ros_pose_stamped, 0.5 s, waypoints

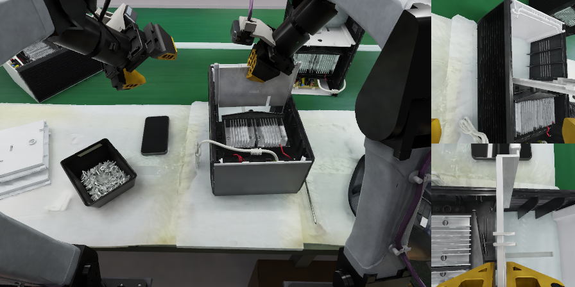R 395 -67 224, 8 59 -81, 99 5 14, 3. L 366 131 258, 52 -51 -69, 3 -79 61, 80. Camera -90 -3 546, 66 2 -75, 2 -100 -1
right_pose: {position: {x: 0.3955, y: -0.0665, z: 0.2236}, orientation: {x: -0.638, y: -0.704, z: -0.256, w: 0.177}}
right_gripper: {position: 0.0033}
left_pose: {position: {x: 0.3664, y: 0.1313, z: 0.2579}, orientation: {x: 0.913, y: 0.100, z: 0.249, w: 0.306}}
left_gripper: {position: 0.0803}

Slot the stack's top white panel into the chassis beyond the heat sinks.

right_pose: {position: {x: 0.4112, y: -0.0643, z: 0.1608}, orientation: {x: -0.654, y: -0.692, z: -0.209, w: 0.222}}
right_gripper: {position: 0.0000}
left_pose: {position: {x: 0.3665, y: 0.1312, z: 0.2579}, orientation: {x: 0.913, y: 0.101, z: 0.249, w: 0.306}}
left_gripper: {position: 0.0799}
